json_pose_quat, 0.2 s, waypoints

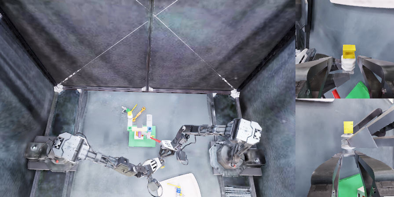R -15 -84 76, -55 54 -64, -3 75 66, 18. L -47 -84 88, 26 -67 -69, -31 62 -72, 42. Camera -214 17 1256, 43 -1 -90, 2 -100 3
{"right": {"position": [-0.015, -0.084, 0.076], "rotation": [0.263, 0.116, -0.897, -0.337], "gripper": 0.018}, "left": {"position": [-0.047, -0.084, 0.088], "rotation": [0.058, -0.199, 0.898, -0.388], "gripper": 0.042}}

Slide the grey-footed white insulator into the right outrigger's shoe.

{"right": {"gripper": 0.000}, "left": {"position": [-0.047, -0.084, 0.080], "rotation": [0.060, -0.202, 0.900, -0.382]}}
